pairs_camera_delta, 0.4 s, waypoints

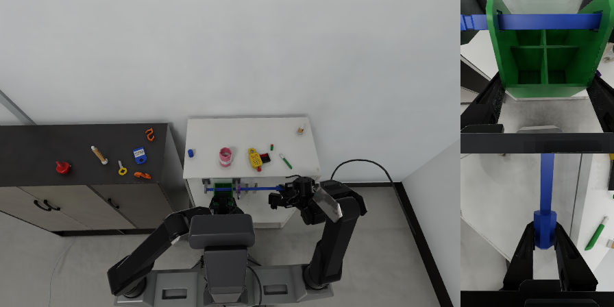R 214 147 1051, -33 -22 92, -1 -97 -23, 22. L -30 197 1066, -2 -48 88, 100 0 2, 80. Camera 958, 1 -52 -86

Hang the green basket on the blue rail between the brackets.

R: position x=-13 y=-1 z=+2 rotation rx=+0.1 ry=+0.0 rz=+0.0 grip=-22 | L: rotation rx=-0.1 ry=+0.1 rz=+0.0 grip=-41
